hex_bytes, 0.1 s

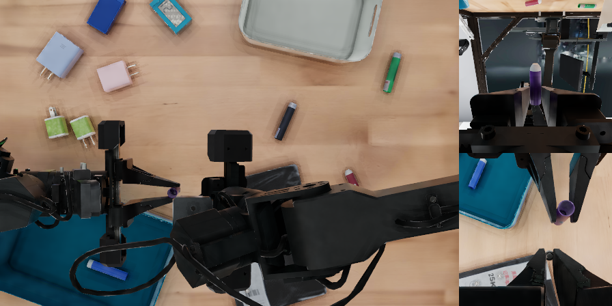R -25 687 -93, -46 89 -1, 1 1 100, 6. L -70 702 -81, 100 3 0, 0 -1 100, 13. Camera 858, 1 100 -4, 100 -1 0

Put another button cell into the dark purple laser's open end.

8658327DB7EA80E7FFFFF800800800800800800FFF
